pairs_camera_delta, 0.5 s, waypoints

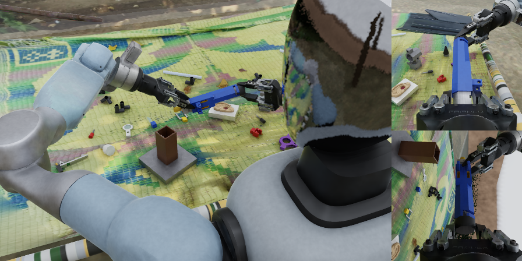R 133 -121 1084, -84 -22 50, -19 -74 -65, 36. L -15 -79 1070, 80 31 51, 24 61 -76, 36. Camera 883, 0 -75 -66

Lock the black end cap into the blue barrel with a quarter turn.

R: position x=-19 y=+8 z=-6 rotation rx=-0.2 ry=-1.0 rz=-0.5 grip=-36 | L: position x=+4 y=-1 z=-2 rotation rx=+0.0 ry=+0.4 rz=+0.1 grip=-36
